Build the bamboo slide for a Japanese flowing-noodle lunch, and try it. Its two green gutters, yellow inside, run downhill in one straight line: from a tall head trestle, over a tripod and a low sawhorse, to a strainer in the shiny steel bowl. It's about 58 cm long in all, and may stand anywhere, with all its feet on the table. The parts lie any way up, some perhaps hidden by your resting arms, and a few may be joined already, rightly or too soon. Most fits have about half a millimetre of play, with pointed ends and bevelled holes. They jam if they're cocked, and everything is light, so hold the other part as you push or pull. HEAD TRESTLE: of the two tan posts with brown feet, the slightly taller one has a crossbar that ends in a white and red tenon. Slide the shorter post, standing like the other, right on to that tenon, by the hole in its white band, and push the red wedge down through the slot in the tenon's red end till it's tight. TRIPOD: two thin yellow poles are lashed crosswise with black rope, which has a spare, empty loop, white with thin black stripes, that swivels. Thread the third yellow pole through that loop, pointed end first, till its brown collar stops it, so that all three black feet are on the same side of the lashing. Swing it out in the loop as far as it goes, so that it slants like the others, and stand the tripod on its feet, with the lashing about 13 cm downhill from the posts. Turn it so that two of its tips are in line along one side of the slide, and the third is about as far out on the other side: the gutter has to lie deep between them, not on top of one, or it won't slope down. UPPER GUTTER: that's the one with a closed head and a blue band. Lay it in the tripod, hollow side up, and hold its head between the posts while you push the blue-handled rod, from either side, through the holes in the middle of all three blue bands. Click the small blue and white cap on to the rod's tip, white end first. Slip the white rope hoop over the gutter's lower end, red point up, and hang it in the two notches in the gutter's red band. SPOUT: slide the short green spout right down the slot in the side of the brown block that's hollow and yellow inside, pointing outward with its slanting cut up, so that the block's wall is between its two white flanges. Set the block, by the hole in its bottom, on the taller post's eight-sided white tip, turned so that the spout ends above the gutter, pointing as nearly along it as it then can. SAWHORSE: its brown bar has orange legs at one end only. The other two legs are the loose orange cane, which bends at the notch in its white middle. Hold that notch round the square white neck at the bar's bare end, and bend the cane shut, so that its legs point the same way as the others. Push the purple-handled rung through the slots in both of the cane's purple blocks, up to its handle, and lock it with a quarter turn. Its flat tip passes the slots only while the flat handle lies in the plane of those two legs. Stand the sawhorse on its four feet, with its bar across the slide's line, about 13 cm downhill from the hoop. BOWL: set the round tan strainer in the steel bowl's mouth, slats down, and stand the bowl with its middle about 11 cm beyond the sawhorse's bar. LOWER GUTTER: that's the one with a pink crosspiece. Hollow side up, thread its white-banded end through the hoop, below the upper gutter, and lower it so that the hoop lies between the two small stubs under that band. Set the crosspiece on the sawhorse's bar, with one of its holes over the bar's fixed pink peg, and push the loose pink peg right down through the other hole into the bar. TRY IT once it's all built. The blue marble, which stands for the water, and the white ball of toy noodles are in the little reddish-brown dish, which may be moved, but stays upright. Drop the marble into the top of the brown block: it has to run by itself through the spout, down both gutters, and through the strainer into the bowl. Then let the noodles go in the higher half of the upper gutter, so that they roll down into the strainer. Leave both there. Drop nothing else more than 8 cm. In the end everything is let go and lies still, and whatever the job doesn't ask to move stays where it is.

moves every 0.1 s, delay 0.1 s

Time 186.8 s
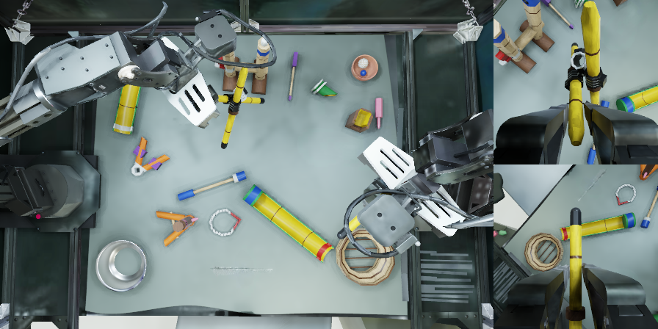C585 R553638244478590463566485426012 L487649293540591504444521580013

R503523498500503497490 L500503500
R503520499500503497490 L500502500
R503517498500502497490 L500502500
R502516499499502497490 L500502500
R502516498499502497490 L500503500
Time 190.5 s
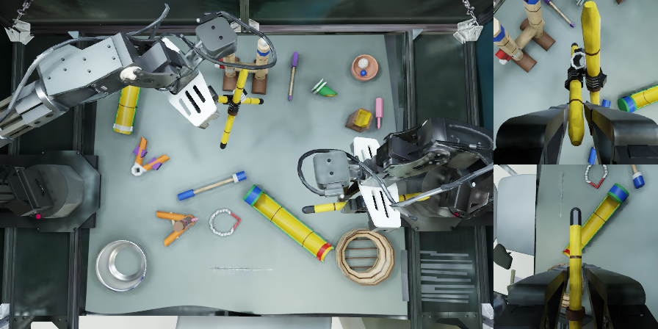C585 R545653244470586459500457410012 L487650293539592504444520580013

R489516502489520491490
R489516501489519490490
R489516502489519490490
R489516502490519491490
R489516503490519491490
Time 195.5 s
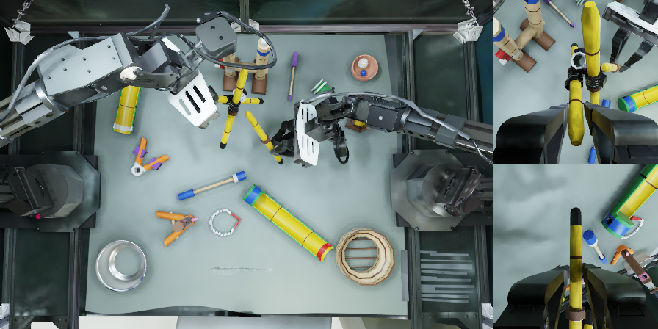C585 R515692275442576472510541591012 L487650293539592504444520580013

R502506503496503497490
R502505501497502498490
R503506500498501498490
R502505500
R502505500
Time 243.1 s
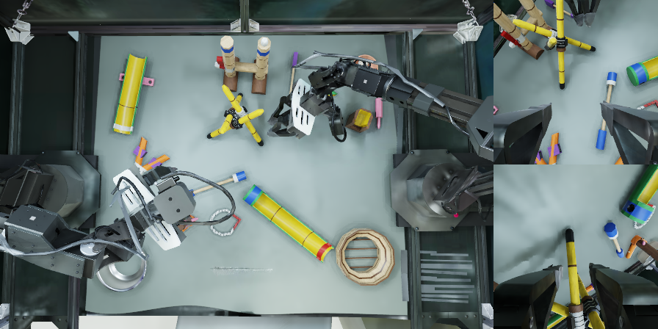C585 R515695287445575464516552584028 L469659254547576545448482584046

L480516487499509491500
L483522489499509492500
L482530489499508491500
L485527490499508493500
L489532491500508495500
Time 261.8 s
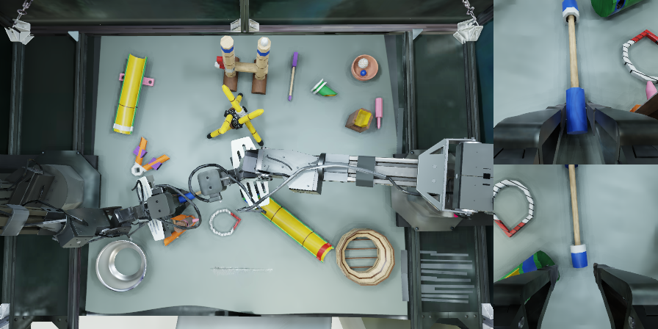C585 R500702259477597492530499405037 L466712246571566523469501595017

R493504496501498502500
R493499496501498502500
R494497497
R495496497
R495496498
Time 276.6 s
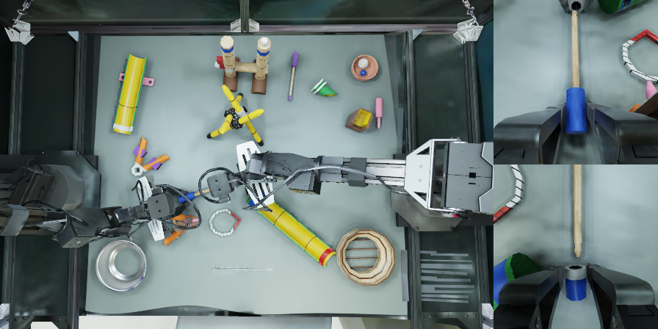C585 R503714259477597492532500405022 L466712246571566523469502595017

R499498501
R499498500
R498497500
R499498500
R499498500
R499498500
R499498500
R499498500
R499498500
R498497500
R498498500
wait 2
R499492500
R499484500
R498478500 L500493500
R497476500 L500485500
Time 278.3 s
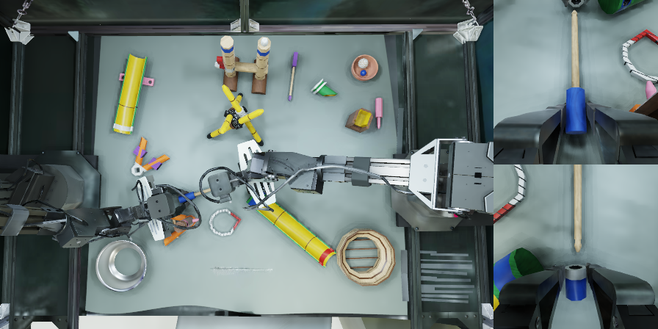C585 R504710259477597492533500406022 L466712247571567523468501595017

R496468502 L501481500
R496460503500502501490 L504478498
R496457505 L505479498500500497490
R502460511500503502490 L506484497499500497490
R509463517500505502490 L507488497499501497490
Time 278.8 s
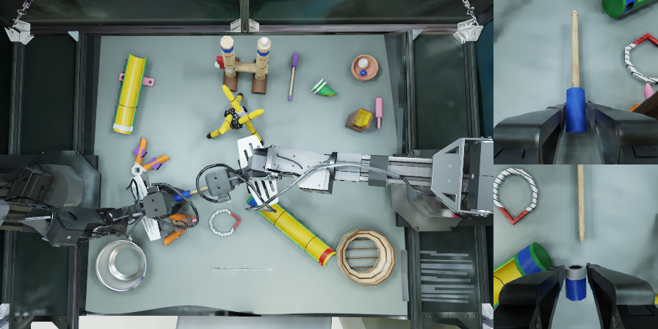C585 R505696261477597493532500405022 L464707248569569524467501594017

R511468520500506501490 L509490496500502497490
R516476523500507501490 L508491497500502497490
R522484526500508500490 L508491497500501496490
R525488527500509500490 L508491497501501496490
R529494527500509499490 L509491497501501497490
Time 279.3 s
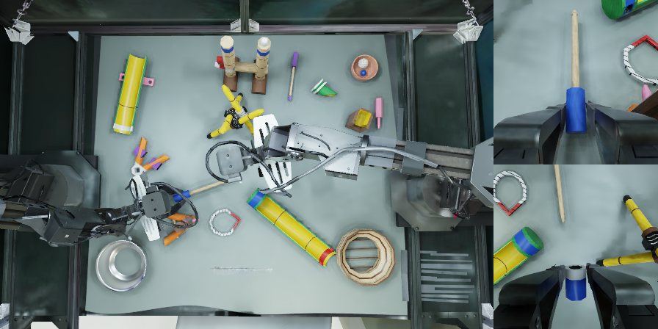C585 R512685271474597496522501402022 L464707248569568524466501594017

R531498527500509499490 L508492496500502497490
R531500525499509499490 L508493496500502497490
R532503524499510500490 L509492495500502497490
R533506522499510500490 L508492496501502497490
R533507521499509500490 L508492496500502497490
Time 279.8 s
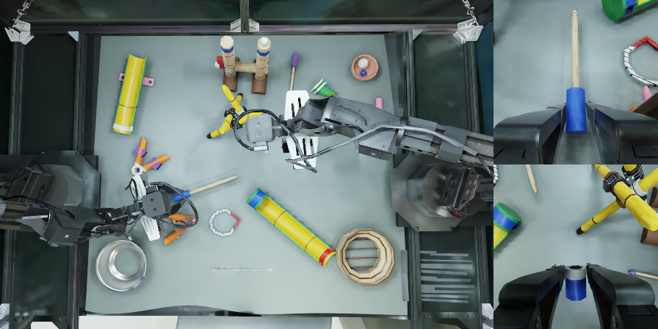C585 R526684282474596499507501400022 L464707247569568524467501594017

R532514519499509500490 L508492496501502497490
R532521517499509499490 L508492496500502497490
R528523514499508499490 L508492497501501497490
R521530509499506500490 L508492497501502497490
R515536505499504500490 L508492496501502497490
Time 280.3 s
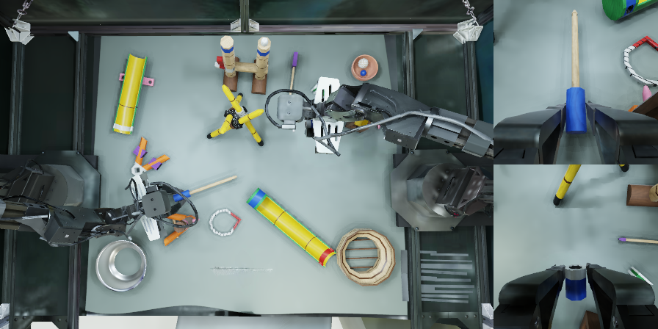C585 R539690290473596503495501400021 L464707248569568524466501594017

R511538503499503499490 L508492496501502497490
R507529501 L508492496500502497490
R505527500 L508492497500502497490
R504526498 L508493496500502497490
R503526498 L508492497501501497490
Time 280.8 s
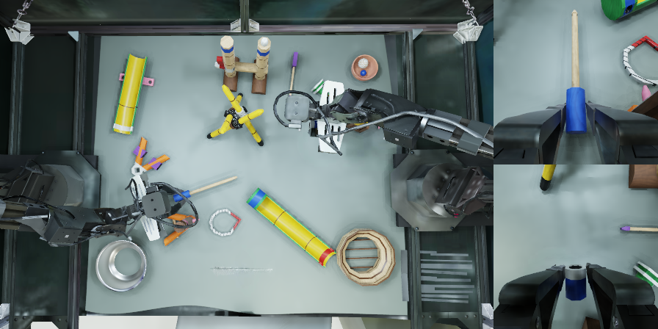C585 R542700291472596504493502400021 L464707247569568523467501594017

R503523498 L508492497500501497490
R503521498 L507492497501501497490
R503519499 L508492496501502497490
R503518498 L508492496501502497490
R503517498 L508493497501502497490
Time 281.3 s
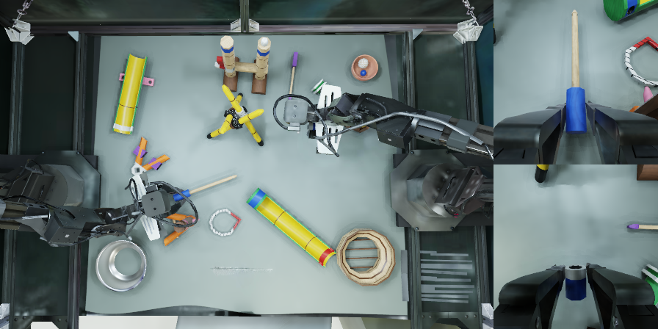C585 R542705291472596504493502400021 L464707248569568524466501594017

R502517498 L508492496501502497490
R502515498 L508492496501502497490
R503513498 L507493496500502497490
R503510498 L508493496501502497490
R503509497 L508493496500502497490
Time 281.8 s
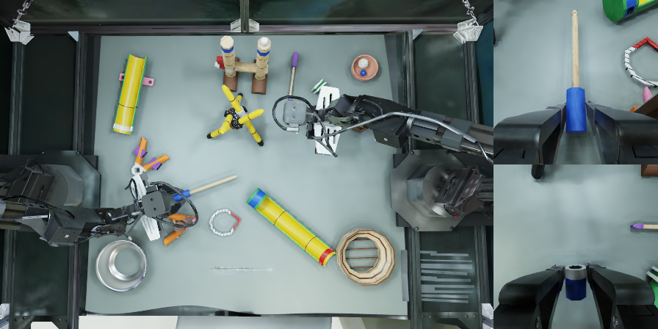C585 R542708291472596504493502400021 L464707248569568524466501594017

R503509498 L507493496500502498490
R503509498 L507493497
R503509498 L507493496501502497490
R503509498 L508492497501502497490
R503509498 L508492497501502497490
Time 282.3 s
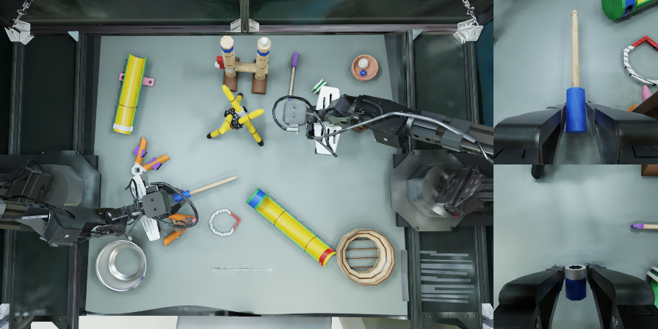C585 R542708291472596504493502400021 L464707247569568523467501594017

R503509498 L508492496500501497490
R503509498 L507492496500501497490
R503509498 L507493496500502497490
R502506498 L508492497501502497490
R501503499 L507492497501502497490
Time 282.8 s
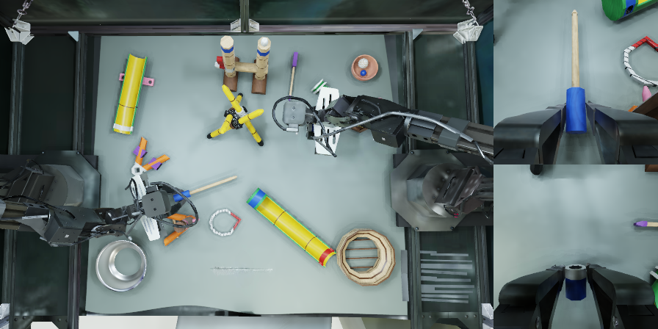C585 R542709290473596503493501400021 L464707247569568523467501594017

R501503499 L507492497501502497490
R500502499 L507493497501502497490
R501502499 L508492497501502497490
R501503499 L507493497
R501503499 L507493497
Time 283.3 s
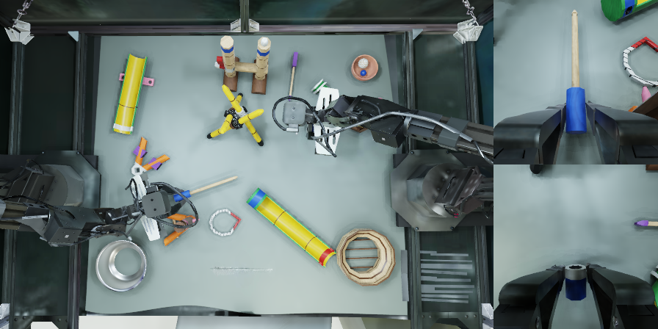C585 R542709290473596503493501400021 L464707247569568523467501594017

R501502499 L507492497
R501502499 L507493497
R501502499 L508492496500501497490
R501502499 L507492496500501497490
R501506499 L507493496501502497490
R500509499 L508492496501502497490
R500509500 L508492497501502497490
R500509500 L507493497500502497490
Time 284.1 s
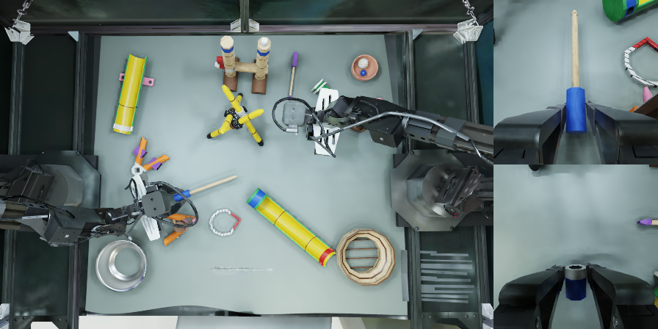C585 R542711290474596503492501400021 L464707248569568524466501594017

R500509500 L507493496501502497490
R500508500 L507493496501502498490
R501507499 L507493496
R500504499 L507493496500502497490
R500502499 L508492496500502497490
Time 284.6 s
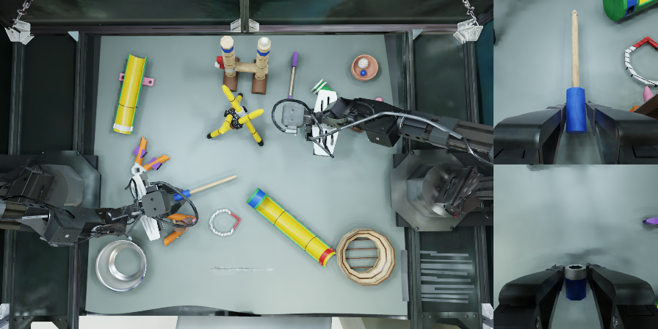C585 R543714290474596503492501400021 L464707248569568524467501594017

R501502499 L507493497501502497490
L507493496500501497490
L507493497501501497490
L507493497
L507493496
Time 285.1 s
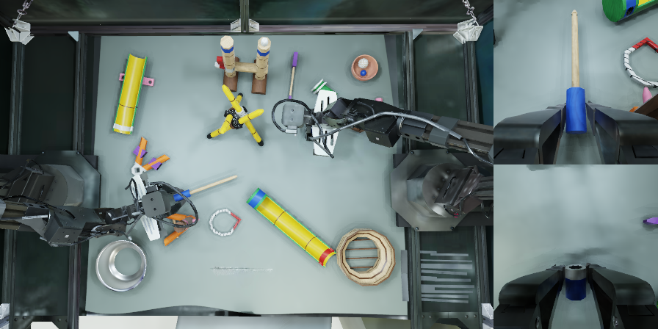C585 R543714290474596503492501400021 L464707248569568524466501594017

L507493496500502498490
L507493495500503498490
L507493496501503498490
L508492496501502497490
L508492496501502497490
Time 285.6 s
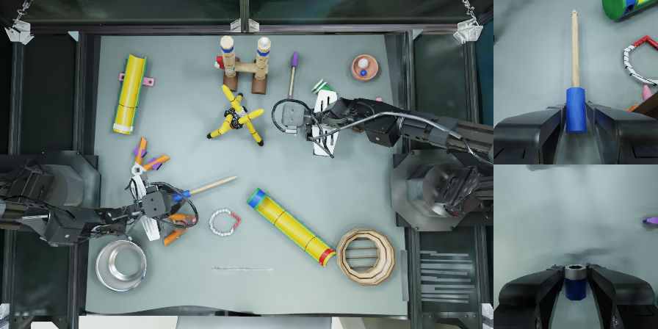C585 R543714290474596503492501400021 L464707247569569523467501594017

L508492497501502497490
L508492497500502497490
L508492496500502497490
L508492496500501497490
R500501500500501500517 L508492497501501497490
R500501500500500500517 L508492497501501497490
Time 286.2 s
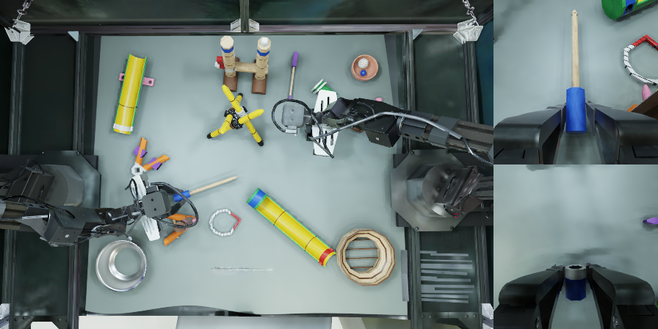C585 R542714290474596503492501400023 L464707247569569524466501594017

R500501500500500500514 L508492496501502497490
R499500497 L508492496501502497490
R500501496 L509492496501502497490
R500500496 L509492496501502497490
R499500496 L509492496500502497490
R500501496 L509492496500502497490
R499500496 L509491496501502497490
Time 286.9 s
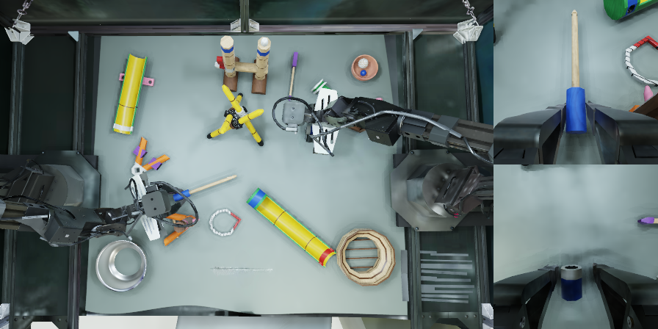C585 R543714291473596504491501400036 L464707248569569524466501594017

R500500496 L508492496501502497490
R499500496 L509492496501502496490
R500500496 L509492496500502496490
R499500496 L508492496500502497490
R499500496 L507493497501502498490
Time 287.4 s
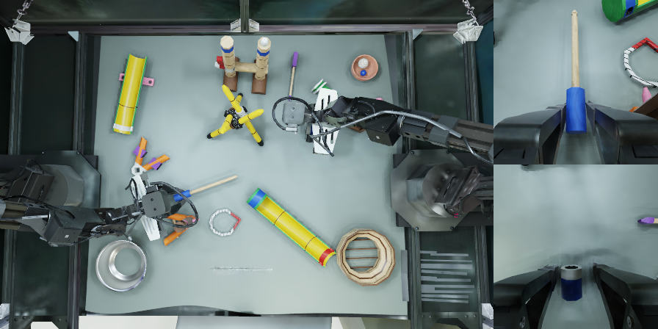C585 R543714291473596504491501400036 L464707247569568523467501594017

R499500496 L507493496
R499500496 L507492496501502497490
R499500496 L508492496500502497490
R499500496 L508492497500502497490
R499500496 L508492496500502497490
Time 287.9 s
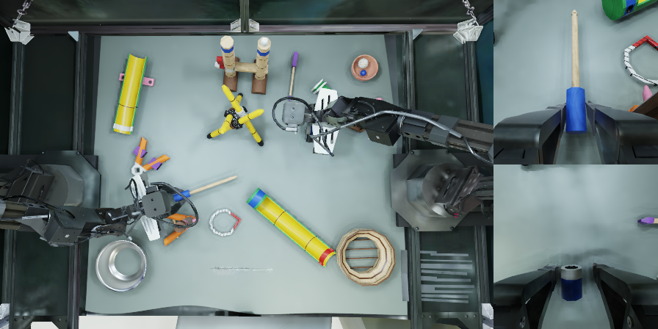C585 R543714291473596504491501400036 L464707247569569523467501595017

R500500497 L508492497500501497490
R499500497 L508492497500501497490
R503490496 L506483498500499497490
R505478496 L505475499499497498490
R507469499 L505469497498496499490
R506464503 L505466495497495499490
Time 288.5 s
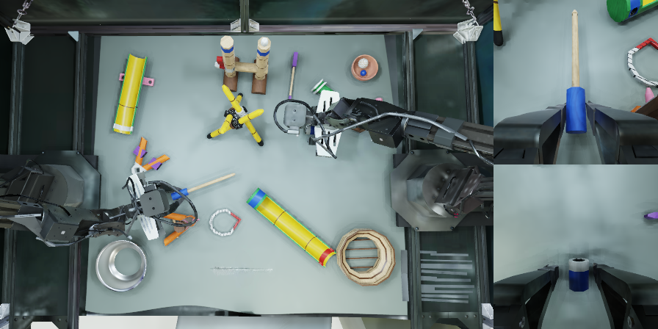C585 R545710289475597501493499400037 L462703249566570526464499593017

R499471501498508502521 L504463495496494499490
R491478499495516503521 L503460495496493499490
R485482498494519503512 L502456497496492500490
R482483497494519504500 L501452496496491500490
R485485498496513504500 L502460496496493500490
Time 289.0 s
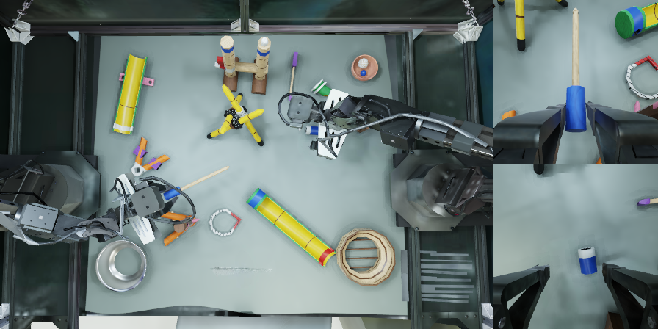C585 R544704285476597498472491404057 L460690249559574531453501588017

R485486499497512504500 L501459496496494500490
R485485499496513503500 L500454497496493501490
R485485498496513503500 L499453498497492501490
R485486498496513503500 L499451497497492501490
R485486497495514503500 L498450497497493501490
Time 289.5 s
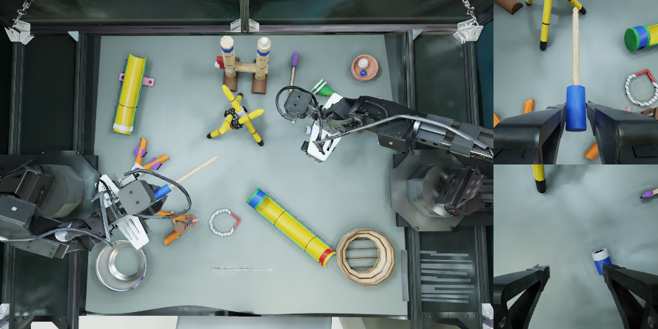C585 R541701282475597495454483413057 L457676250550580534441502581017

R484486498495513503500 L499450497497493501490
R485486498495514502500 L498450499497492501490
R485487497495514502500 L497449499497492502490
R486487496495513502500 L497450500497493501490
R485487497495513502500 L496450501497492501490
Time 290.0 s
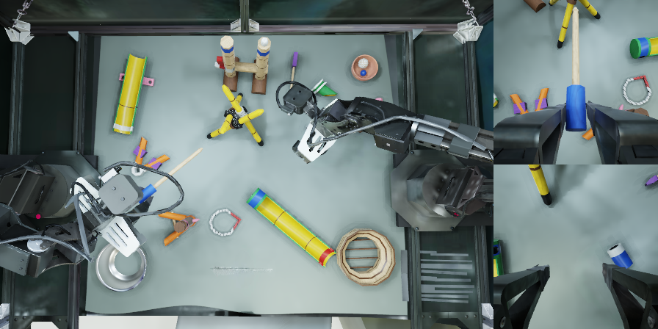C585 R537698277473596490435475428057 L452657249538585536430501572017

R485487496494514502500 L496449502497491502490
R486488497495513502500 L496453502497492502490
R484487495494515502500 L500467502498496500490
R483487493492517501500 L503480502
R482486491491519501500 L504488501501500497490
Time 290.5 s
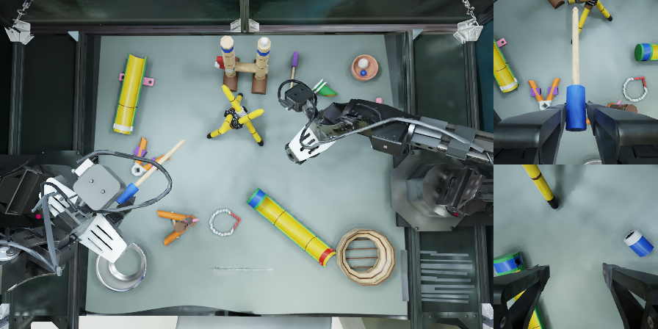C585 R533696273472595486421469447057 L450646249530589535424500565017

R482487490491519500500 L505489501501500496490
R482488490491519500500 L505490501501500496490
R481489490491518500500 L505490501501500497490
R482490491490518500500 L505490501501501497490
R482491490490519499500 L505490501501501496490
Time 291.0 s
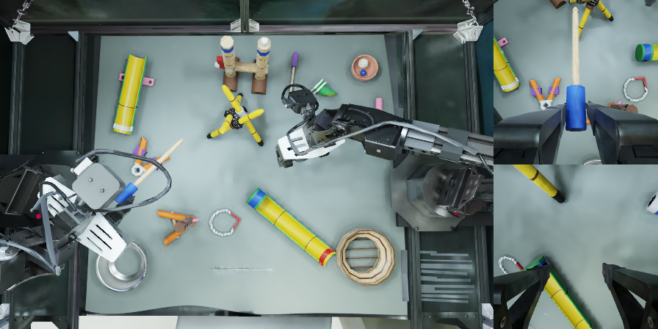C585 R528694266471593479408467478057 L449646250530589536424499565017

R482491490490519499500 L506490500501501496490
R482492489491518498500 L506489501501500496490
R482493490491518498500 L505490501501501497490
R483494490490518498500 L505490501501501496490
R483494490490518498500 L505490501501501497490
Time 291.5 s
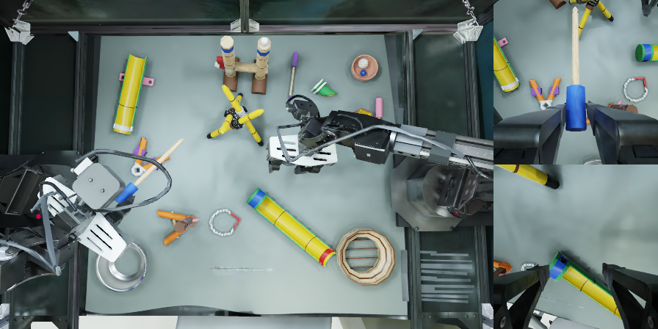C585 R523694260471592473404473512057 L450646250530588536424499565017

R483493491490519498500 L505490501501501496490
R482494490490518497500 L505490501501500496490
R483495490490518497500 L505489501501500497490
R483496490490518496500 L505490501501500497490
R484495490491518496500 L505490501501501496490
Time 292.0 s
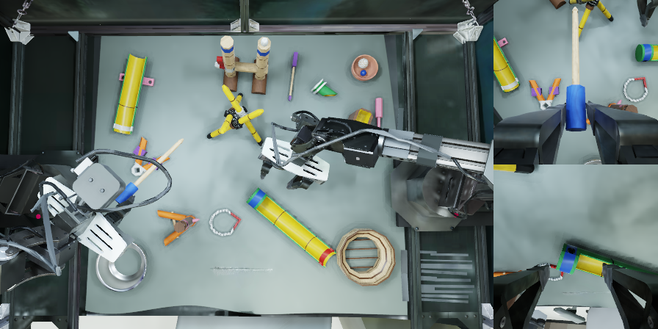C585 R518695253471589466411487543057 L450646250529589536424499565017

R483496490491517496500 L505490501501501496490
R483496491492516497500 L505490501501501496490
R487496495495511499500 L505489501501501496490
R489497498498506501500 L505490501501501496490
R489498499499503502500 L504490501501501497490
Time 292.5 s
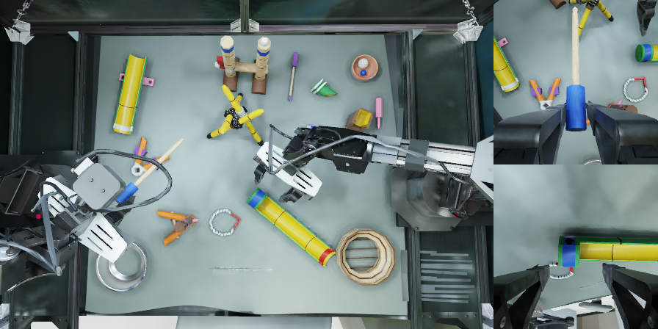C585 R514696249470587462420499560057 L450646250530588536424499565017

R490500500 L504490501501500496490
R490499499500502502500 L505489501501500496490
R490499500500502502500 L505489501501501496490
R490500500500502502500 L505490501501501497490
R491498501 L505489501501501496490
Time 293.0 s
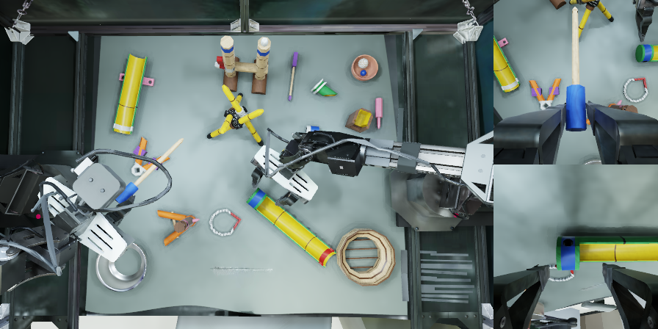C585 R513699247470587461422501562057 L450646250530588536424499565017

R492495503 L505489501500501496490
R493493503 L505490501501501496490
R493493503 L505490501501501497490
R493493504 L504490501501501497490
R493492504 L504490501501501497490
R493492504 L505489501501501496490
R493492504 L504490501501501497490
R495494504 L504490501501501497490
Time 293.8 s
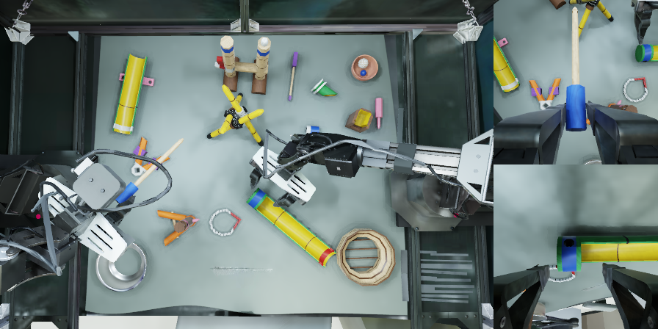C585 R512699246469587461422501563057 L450646250530588536424499565017

R497496503 L505490501501501497490
R498496503 L505490501501501496490
R498497503 L505490501501501496490
R498496503 L505489500501501496490
R499497503 L505489501501501496490
R499496503 L504490501501500497490
R499497502 L504490501501501497490
R499497503 L505489501501501496490
R499496503 L505490501501501496490
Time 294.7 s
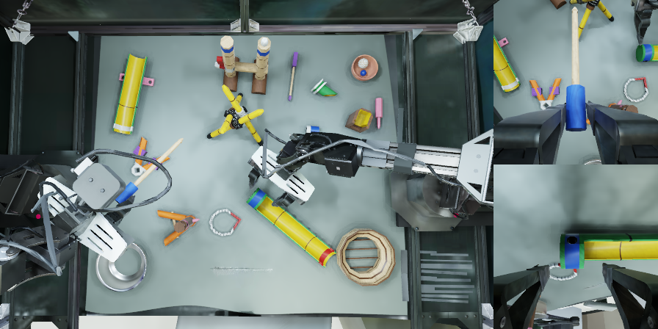C585 R511699247469587461422500563057 L450646250530588536424499565017

R499497502 L505489501501501496490
R499497502 L505490501501501496490
R499496503 L505490501501501496490
R497502500 L505489501501501496490
R494509497 L505490501501501497490
R495509497 L505489501501501496490
R496509495 L504490501501501497490
R496509495 L504490501501501497490
R496509496 L504490501501500496490
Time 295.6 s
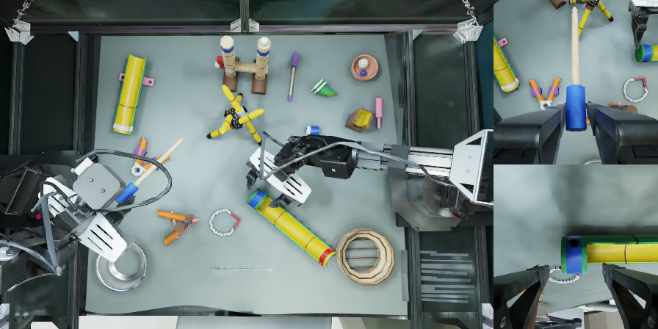C585 R510702246468587462423500564057 L450646250530588536424499565017

R496508496 L505490501501500496490
R496508497 L505490501501501496490
R497506497 L505489501501501496490
R497506497 L505489501501501496490
R497506496 L504490501501501497490
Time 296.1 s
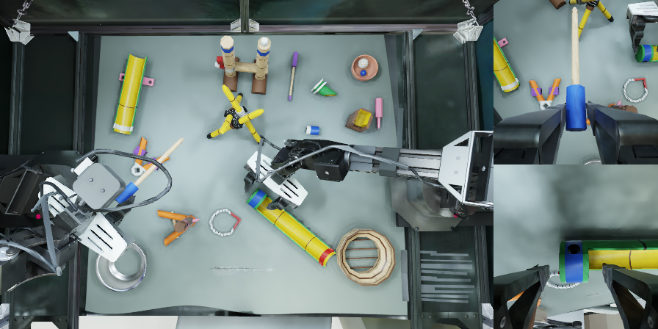C585 R508706244468587462423500564057 L450646250530588536424499565017

R497504497 L504490501501501497490
R498502499 L505490501501501496490
L505490501501501496490
L505490501501501497490
L504489501501501496490
L504489501501501496490
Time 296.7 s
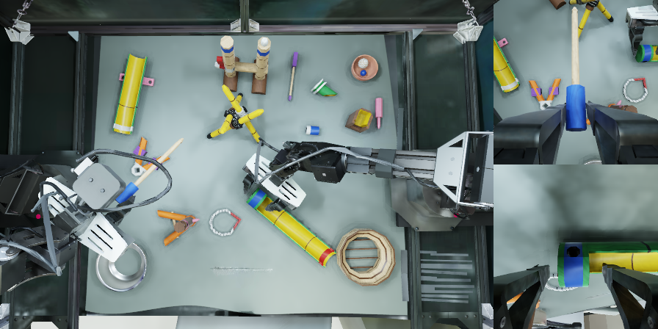C585 R508707243468587462423500563057 L450646250530588536424499565017

L504490501501501497490
L505490501501501496490
L505490501501501496490
L505490501501501497490
L505490501501501497490
L504490501501501497490
L505490500501501497490
L505490500501501496490
L505490501501501496490
L505490500501501496490
L505490501501501497490
L505490501501501497490
L505490501501501496490
L505490500501501496490
L505490501501501497490
L504490501501501497490
L504490501501501497490
L505489501500501496490
R500499500500501500460 L505490501501501496490
R500499500500501500460 L505490501501501496490
